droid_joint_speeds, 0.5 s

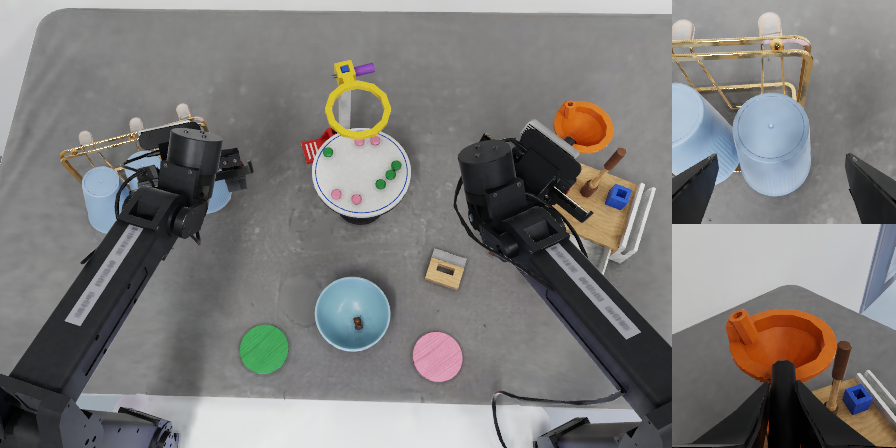R joints 26 86 67 -21 61 40, 403 -283 242, 69 -64 -34, -68 -73 -3, 15. L joints -16 87 72 -36 -21 -24, 402 245 179, 64 18 -74, 26 -97 0, 75. Camera -2 2 976, 37 3 -93, 2 -100 -2

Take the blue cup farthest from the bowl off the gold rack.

[0.00, 0.00, 0.00, 0.00, 0.00, 0.00, 1.00, 0.04, 0.07, 0.10, -0.10, 0.01, -0.01, 0.18]
